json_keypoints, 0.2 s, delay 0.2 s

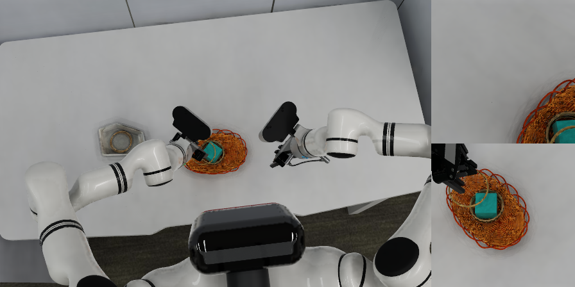R 310 -146 163, 20 20 -96, 72 -69 1, 8. L 372 63 97, 37 -23 -90, -69 -72 -10, 3. Camera 17 49 1366, 27 -3 -96, -12 -99 0
{"right": {"points": [286.7, -169.3, 278.6, 300.4, -136.2, 163.2, 320.5, -155.3, 163.5]}, "left": {"points": [328.4, 90.9, 205.5, 364.6, 55.3, 96.2, 380.3, 71.7, 98.4]}}

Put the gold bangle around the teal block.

{"right": {"points": [286.7, -169.2, 278.6, 300.6, -136.3, 163.2, 320.4, -155.1, 163.5]}, "left": {"points": [330.7, 77.7, 197.0, 369.7, 45.9, 87.6, 383.4, 60.3, 90.1]}}
